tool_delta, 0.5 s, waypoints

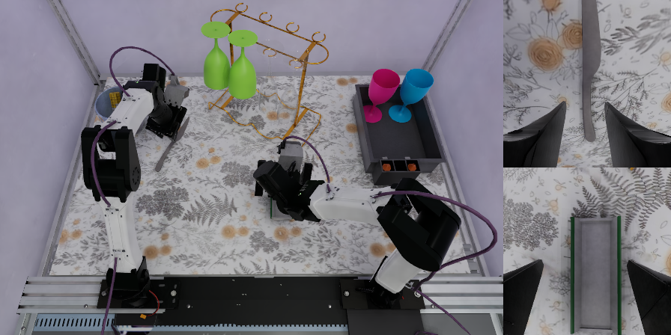R 70 881 465, -4 60 80, 100 9 -3, 90. L -265 896 637, 11 95 31, 92 2 -40, 41. Camera 945, -1 86 50, 100 1 0

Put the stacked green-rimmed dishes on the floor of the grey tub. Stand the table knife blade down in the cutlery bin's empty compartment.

R481506512497495495501 L496499515500496499491
